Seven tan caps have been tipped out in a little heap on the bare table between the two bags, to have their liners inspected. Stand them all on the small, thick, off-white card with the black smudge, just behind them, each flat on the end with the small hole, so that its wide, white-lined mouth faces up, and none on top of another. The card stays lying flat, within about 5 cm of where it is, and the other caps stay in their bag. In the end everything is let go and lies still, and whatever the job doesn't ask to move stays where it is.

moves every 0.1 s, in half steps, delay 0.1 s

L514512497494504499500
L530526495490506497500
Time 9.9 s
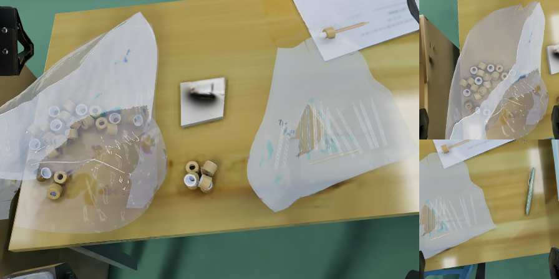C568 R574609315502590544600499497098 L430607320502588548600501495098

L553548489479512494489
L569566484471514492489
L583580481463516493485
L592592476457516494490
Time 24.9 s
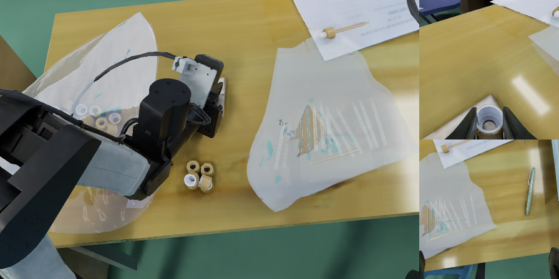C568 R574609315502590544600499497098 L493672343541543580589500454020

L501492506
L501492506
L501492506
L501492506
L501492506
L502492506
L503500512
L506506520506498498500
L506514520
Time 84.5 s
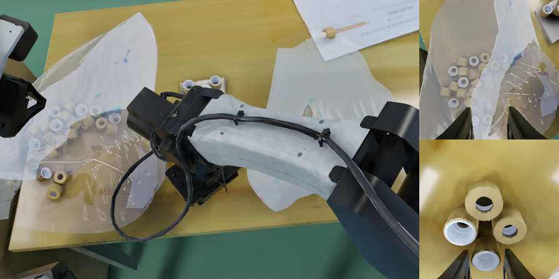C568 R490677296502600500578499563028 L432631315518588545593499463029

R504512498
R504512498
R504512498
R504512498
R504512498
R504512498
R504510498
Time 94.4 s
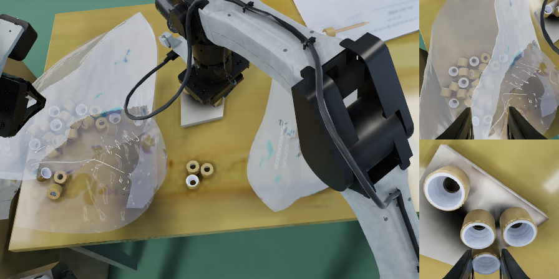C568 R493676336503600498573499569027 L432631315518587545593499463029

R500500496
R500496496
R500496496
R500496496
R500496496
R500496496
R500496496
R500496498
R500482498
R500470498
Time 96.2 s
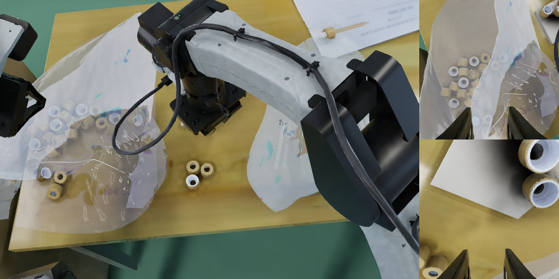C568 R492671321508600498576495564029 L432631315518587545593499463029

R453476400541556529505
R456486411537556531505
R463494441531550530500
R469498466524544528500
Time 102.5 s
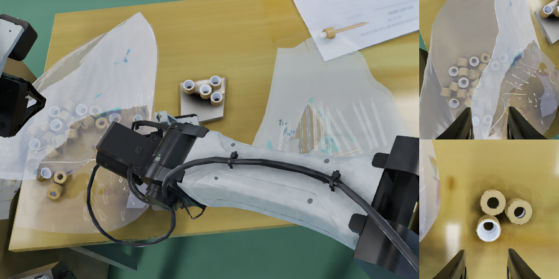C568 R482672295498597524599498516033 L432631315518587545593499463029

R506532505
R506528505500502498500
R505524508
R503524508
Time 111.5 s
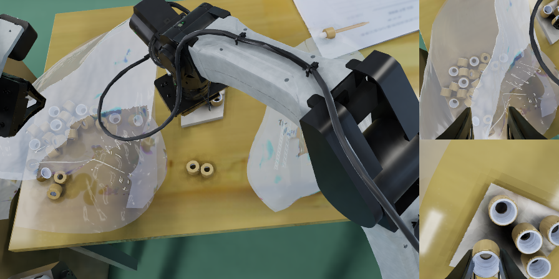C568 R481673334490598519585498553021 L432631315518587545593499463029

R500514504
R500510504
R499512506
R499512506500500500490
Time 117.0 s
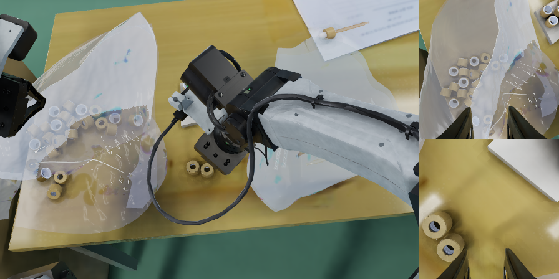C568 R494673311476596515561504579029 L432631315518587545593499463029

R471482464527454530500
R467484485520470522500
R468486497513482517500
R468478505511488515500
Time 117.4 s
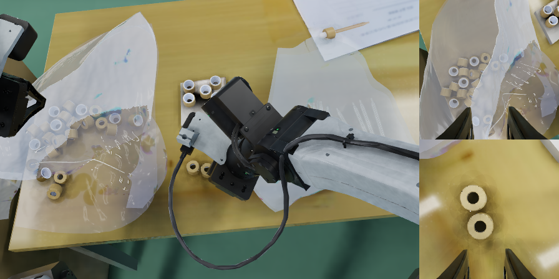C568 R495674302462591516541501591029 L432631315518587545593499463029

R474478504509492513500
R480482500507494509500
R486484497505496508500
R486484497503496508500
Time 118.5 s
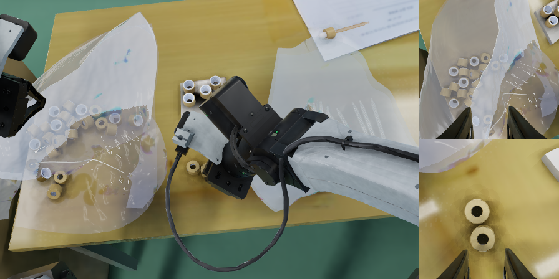C568 R492673303458589517538500592029 L432631315518587545593499463029

R492486503502498506500
R494488504
R496492504
R498494504
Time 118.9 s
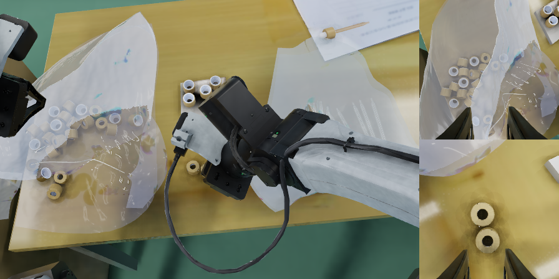C568 R491672302457589517537501593029 L432631315518587545593499463029

R498494504
R498494504
R498494504
R498494504
R498494504
R500496504
R500496504
R500496504
R500496504
R500510500500500498500
R500522496
R501532494498500496500
R499536494
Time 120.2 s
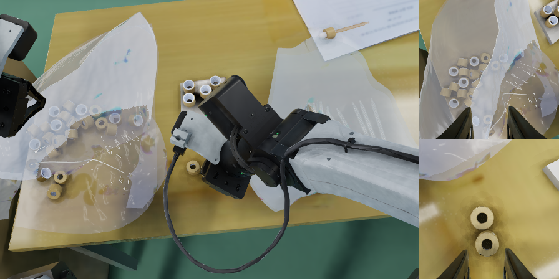C568 R491672303455588518537500593029 L432631315518587545593499463029

R498538498
R496538500498502496500
R496538502
R496534502
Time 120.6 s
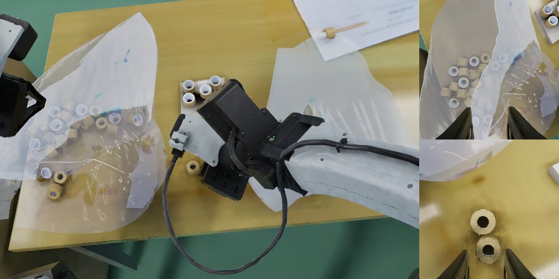C568 R490674303455587518536500593029 L432631315518587545593499463029

R496532504500502498500
R498530502
R500532500
R502530498496502494500
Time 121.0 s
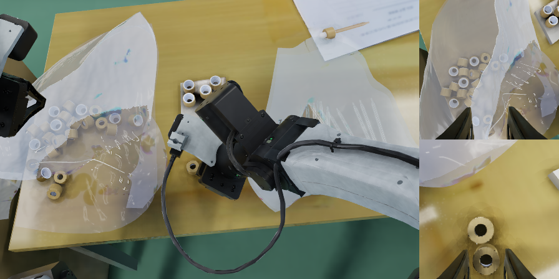C568 R488676304453586519536499593029 L432631315518587545593499463029

R506530496496502494500
R506528496495502492500
R506526496496502494500
R508526495495502492500
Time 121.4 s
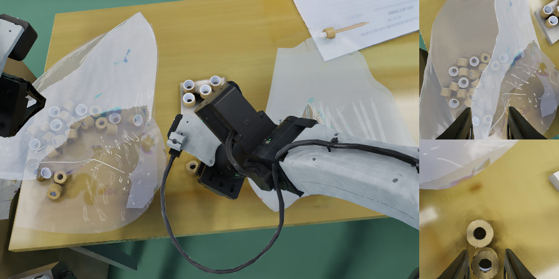C568 R488676304453586519536499593029 L432631315518587545593499463029

R508524495496502494500
R508524495496502494500
R508526495495504492500
R508526495495504492500
R508526495495502492500
R508526495495504492500
R508526495495504492500
R508526495495504492500
R508526495495504492500
R508526495495504492500
R508522497496504494500
R508514499
R506506501
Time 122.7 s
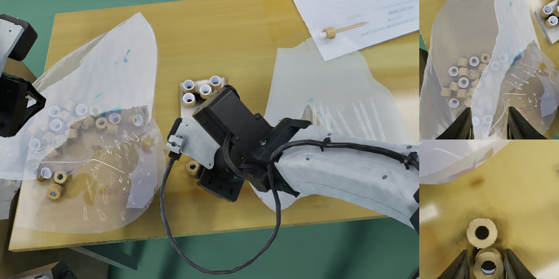C568 R488679303455588518536500593029 L432631315518587545593499463029

R504504502
R504502502
R504502502
R504502502
R504502502
R504502502
R504502502
R504502502500500498484
R502502500500500500484
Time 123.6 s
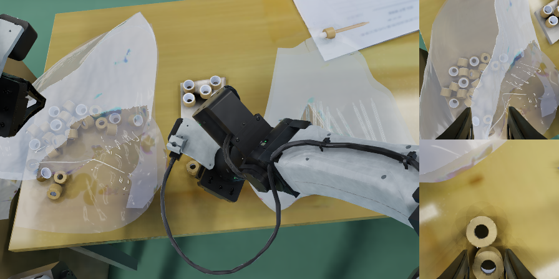C568 R488679303456588518537500593026 L432631315518587545593499463029

R502502500500500500492
R502502500500500500493
R502502500500500498493
R502502498500500498493
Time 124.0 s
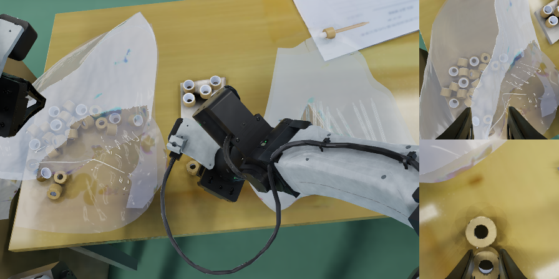C568 R488679304455588518537500593021 L432631315518587545593499463029

hold
R504502500
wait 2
R506494499
R506486499
R510474497
R514460495
R514446497494504504490 L511504513506498496500
R506434501491510511490 L524506528511496489500
R499428510474528524490 L546512546520494476500
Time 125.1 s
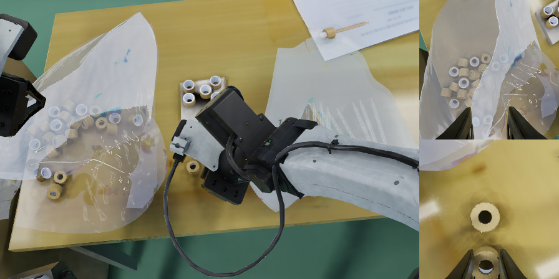C568 R491678302458589516537501593021 L432631316518587545593499463029

R493428515459542534490 L568510563529494467500
R489428517438558545490 L590502569536494455500
R487424517424570555490 L607490575542494446500
R485414517409576560490 L622480566541498434505
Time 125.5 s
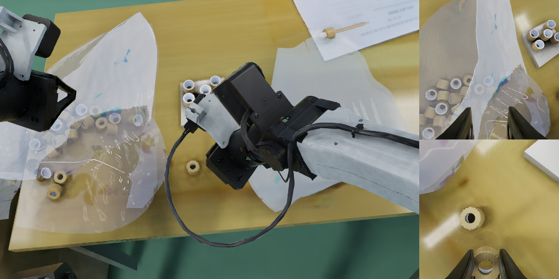C568 R492671305450586511557524578021 L443637322530580553593488465029

R488404519397580565490 L631470555540502426505
R490388523387578568490 L637460531535508421500
R496382524381574568490 L640452512531516419500
R504380522379564566490 L633442487525522420500
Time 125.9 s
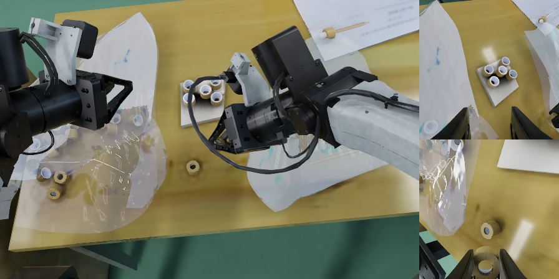C568 R493661311430571501569568526021 L462641326553560560585463461033

R512380519379554564490 L626438469521528422500
R517386517387542560490 L610438453516530430500
R521390514394532555490 L600440445513532437500
R519404508412520548490 L580442453512528449505
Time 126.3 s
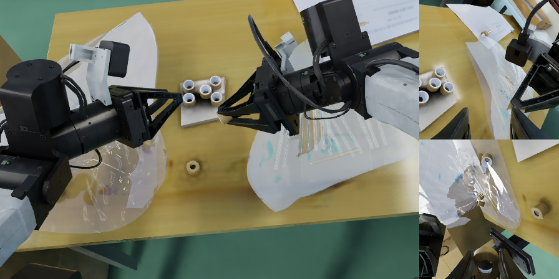C568 R497647317412547496545582464021 L480640319577535553562438451033

R516414505427512540490 L567448460511524459505
R508436499452504530490 L546456480512514473500
R502452498472500520490 L532466495511508483500
R498466498487496515490 L516476503509502489500
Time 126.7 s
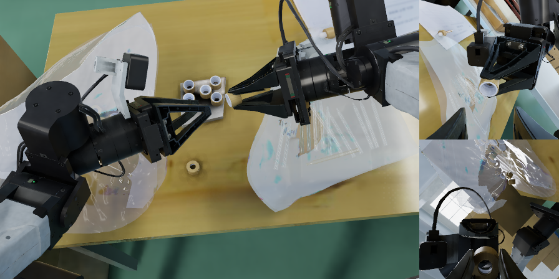C568 R500639319405531493528570434021 L490636313587520544544429445038

R498470502495496512490 L508482503507500493500
R498472502499496510490 L506486501508500495500
R500474504501496510490 L504490502506500498500
R500474504503496510490 L504492502506500498500
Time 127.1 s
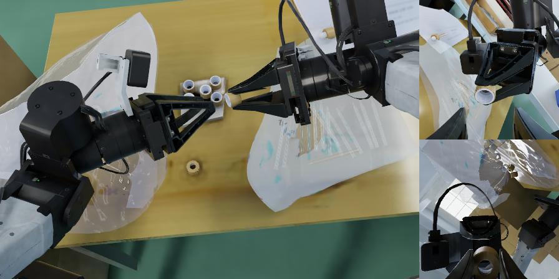C568 R500638318405528491526566430021 L491634314588517544542429444038

R500474504503496508490 L504492502
R501476506503496508490 L504492502
R501476506505496508490 L504492502
R500478504505496508490 L504492502
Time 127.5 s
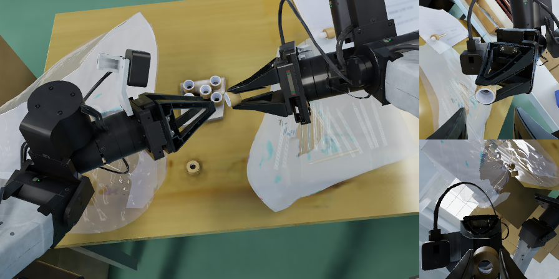C568 R500638318404528491526566430021 L491634314588517544542428444038

R500478504505498508490 L504492500
R500476504505496508490 L504492500
R500476504505496508490 L504492500
R500478502505496508490 L504492500
R500478504505496508490 L504492500
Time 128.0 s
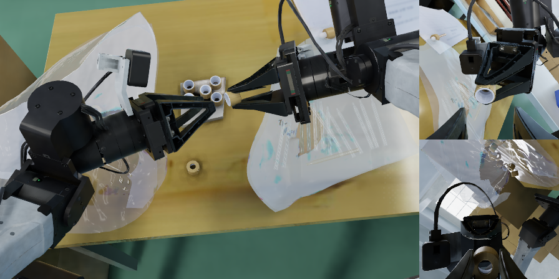C568 R500638318404528491526566429021 L491634314588517544541428444038

R500478504505496508490 L502494502
R500478504505496508490
R500478504505496508490
R500476504505496508490
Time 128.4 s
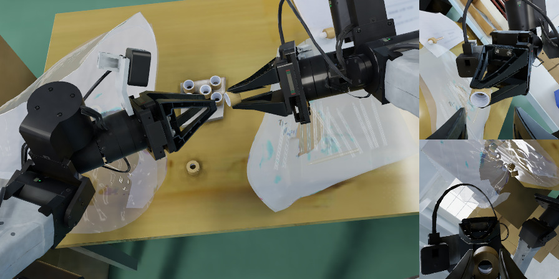C568 R500638318404528491526566429021 L492633314589515544541430442038

R500480502505498508490
R500486500502498506490
R500492498
R502492498
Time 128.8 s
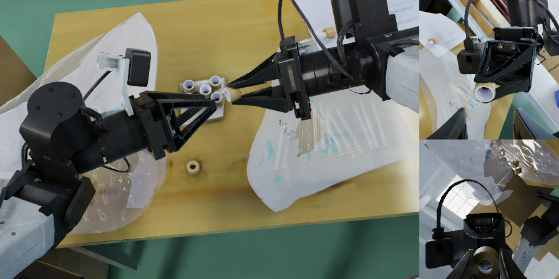C568 R500636319404526490525568431021 L492633314588515544541430442038

R502492498
R502494498
R502494498
R502494498 L508504501
R502494498 L518508504
R500494498 L527504512
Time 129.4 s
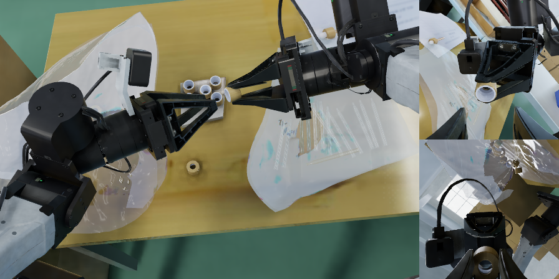C568 R500636319404526490525568431021 L492634314588515544541429442038

R500494498 L528498518
R500496498 L518488519
R500496500 L516480519508496497500
L516474521510496497500
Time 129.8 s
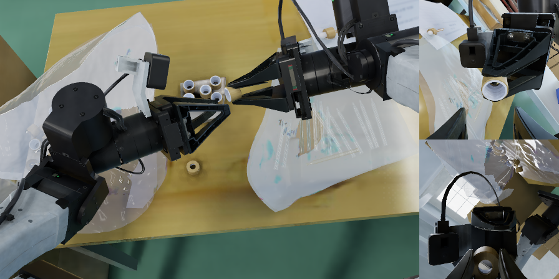C568 R500635319404525490525568431021 L496638314589518543542428444038

L514472519510498497500
L514474519508498497500
L514474519508498495500
L515476515508500497500
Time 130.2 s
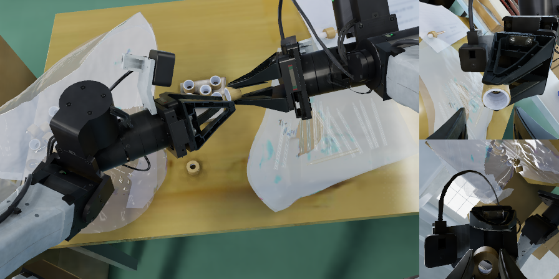C568 R500635319404525490525568431021 L498638316588518544542429444038

L513478515506500498500
L513476515508498497500
L513476515508498495500
L513478515506498498500
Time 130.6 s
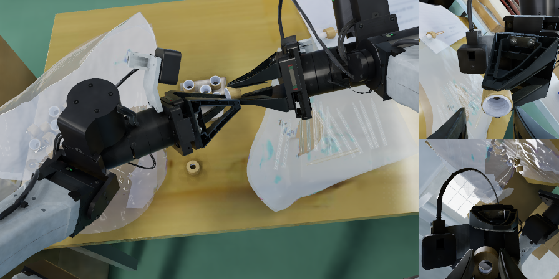C568 R500635319404525490525568431021 L500638316588518544542429444038

L509476513506498498500
L507476513506500498500
L505476512506500498500
L503478510506500498500
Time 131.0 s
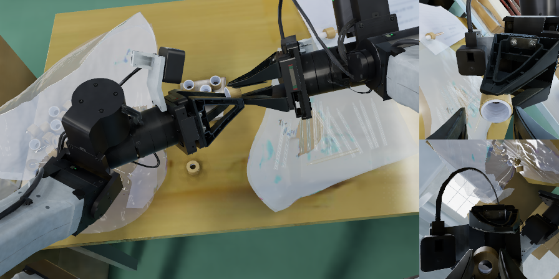C568 R500635319404525490525568431021 L501638317588518544542429444038

L503478510506500498500
L503478510506500498500
L503478510506500498500
L503478510506500498500
L503476510506500498500
L503480508506500498500
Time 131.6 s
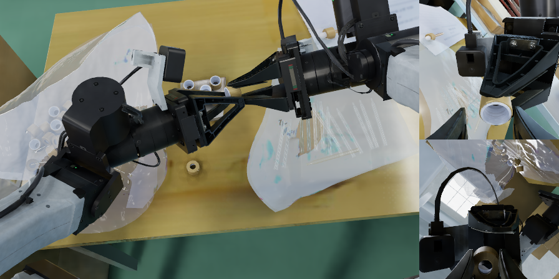C568 R500635319404525490525568431021 L501637317588517544542429443038

L502488504
L500496502
L500496502
L500496502
hold
hold
L500496502
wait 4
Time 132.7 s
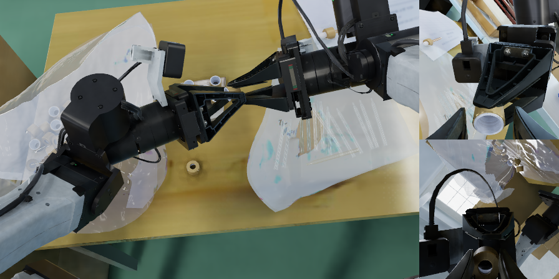C568 R500635319404525490525568431021 L501636318588516544542430442038

hold
hold
hold
L500500500500500500476
L500500500500500500476
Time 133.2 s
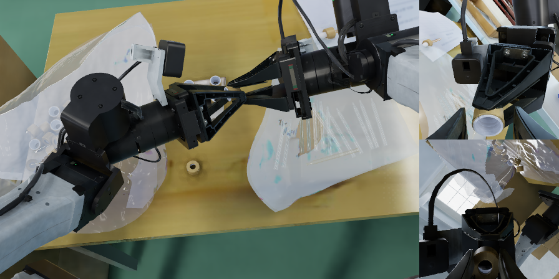C568 R500635319404525490525568431021 L501635318588516544542430442033

L500500500500500500486
L500502500500500500493
L500502498500500500493
L500502498500500500494
L500504500500500500504
L500504500
L500502498
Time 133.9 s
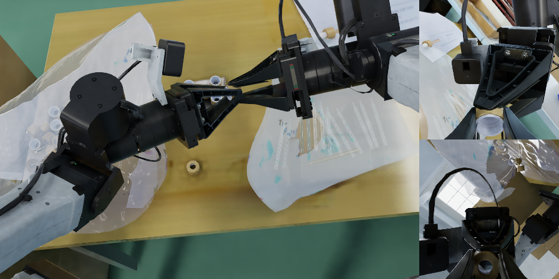C568 R500635319403524490524569432021 L501635318588515545541430442021

L498504498
R500502498500500498522
R500502500500500498522
R500502500500500498516 L500504498
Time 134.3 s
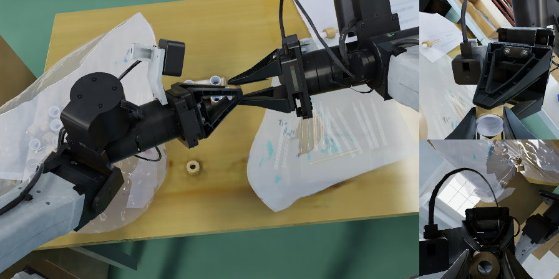C568 R500635319404524490524568431034 L501635318588515545541430442021

L500504498
L500504498
L500504498
L500504498
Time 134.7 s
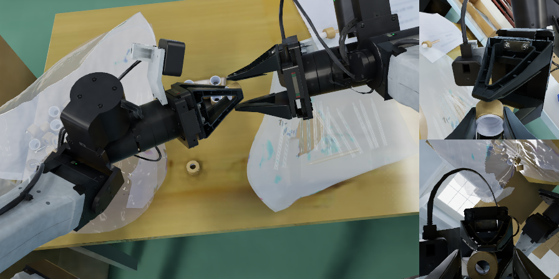C568 R500635319404525490524567430042 L501635318588515545541430442021

L500504498
L498504498
L498504498
L485502491
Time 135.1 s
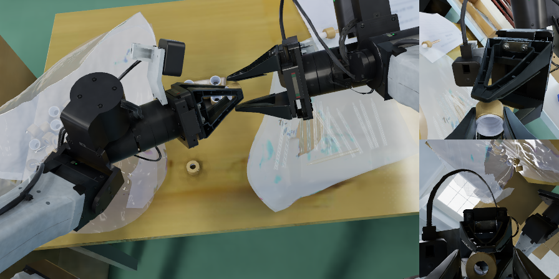C568 R501635319404525490525567430042 L501635318588515545541430442021

L475500484
R512500505518504494500 L462504477496500504500
R525500510533506487500 L454514474491498509500
R545500514560508473500 L462536481480496522500
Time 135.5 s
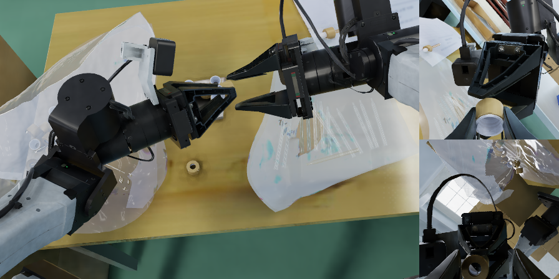C568 R501635319404527491525570433042 L498632318588513546541431441021

R566502519579510461500 L475558490468492531500
R592504516598504444500 L482574502460490544500
R607510513607498431500 L481574512458486554500
R628516499607486413500 L477582514455488566500
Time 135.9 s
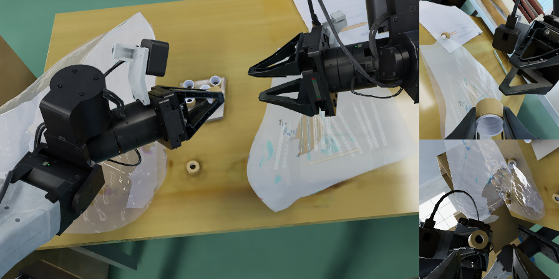C568 R510633321410543510537585463042 L495636318583528547552431449020

R639522486604478399500 L473598510450490576500
R648522467591466388500 L466610503445496585500
R651522455580458383500 L460614497443500591500
R644522444560454384500 L455610490446508595500
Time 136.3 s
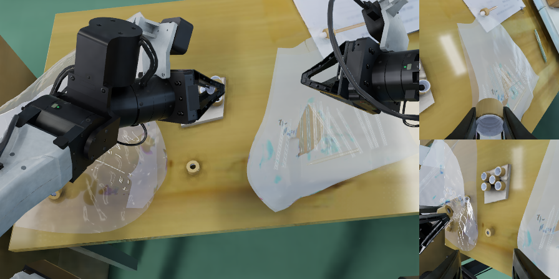C568 R530633319435568534574566510042 L494643325567561542574444464020

R637522436545452390500 L450604484446514597500
R611520440526458405500 L446596476448520595500
R594518446515464420500 L443586473450524593500
R559516465506474447500 L443576469453526584500
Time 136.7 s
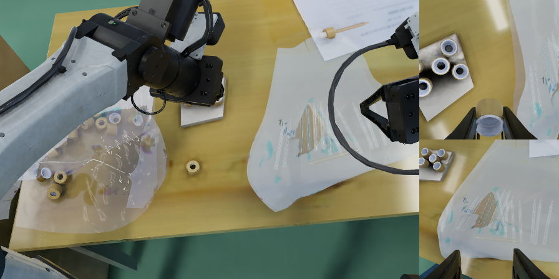C568 R548633310466583544590517539042 L493656330537590522590471467020

R537514481499486468500 L445566467454528576500
R519512490497494484500 L447556468461522560500
R512508497497498492500 L453548468468518549500
R506504499 L459536465475512534500
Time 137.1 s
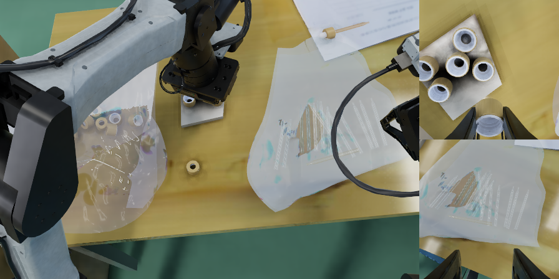C568 R554635306476587543588501548042 L491666332510599505591493459020

R504504502 L469524468480508524500
R504504502 L475514470485504517500
R504504502 L480508474487502513500
R504504502 L480506474489502513500
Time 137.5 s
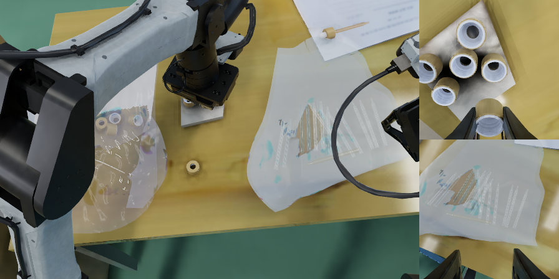C568 R554635306477588542587499549042 L489669332503600500590498456020

R504502502 L482506473487500511500
R504504502 L482506473487500511500
R504502502 L482506471487500511500
R504502502 L482506471487500511500
R504502502 L482506471487500511500
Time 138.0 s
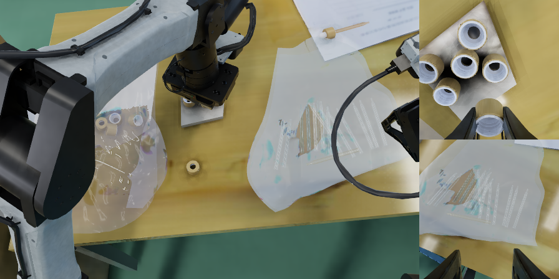C568 R554635306477588542587499549042 L489669332502600501590498456020

R504502502 L482506471487500511500
R504502504 L482506471487500511500
R502502502 L482506471487500511500
R502502502 L484506475489500511500
R502504502 L488504481493500509500
R502504502 L493502487494500504500
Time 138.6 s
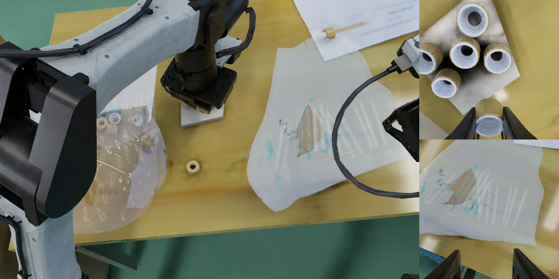C568 R554635306477588542587499549042 L488670330499600497590500456020

R502504502 L495500492
R500504502 L496500494
R500504502 L496500494
L496500494
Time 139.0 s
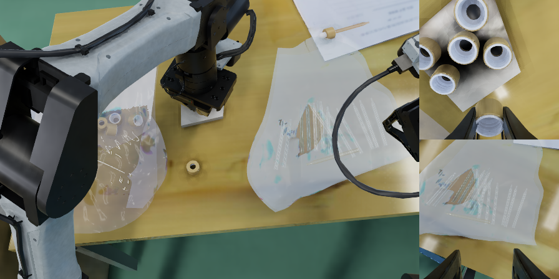C568 R554635306477588542587499549042 L487670329498600496590500455020

L496500496
R500504502 L496500494
L496500494
L496500494
L496500494
L496500494
L496500496
L498500496
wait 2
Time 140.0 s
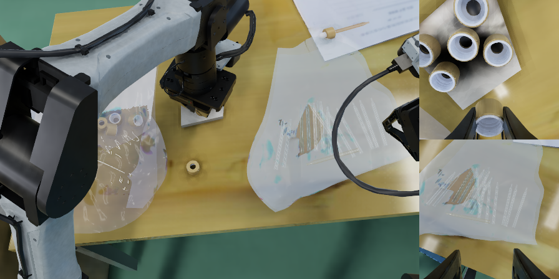C568 R554635306477588542588500548042 L487670329498600495590500455021

hold
L498514498
L498526498500500502500
L498532496
L500534500502502500500
L504532506506502498500
L509526511506502498500
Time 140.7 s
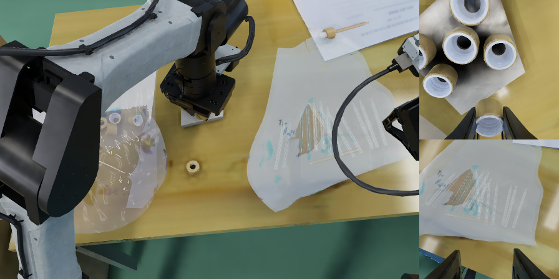C568 R554635307477588542588500548042 L487673328497600495590500455021

L509524513506502498500
L509520515506502498500
L509516513506502498500
L507516511
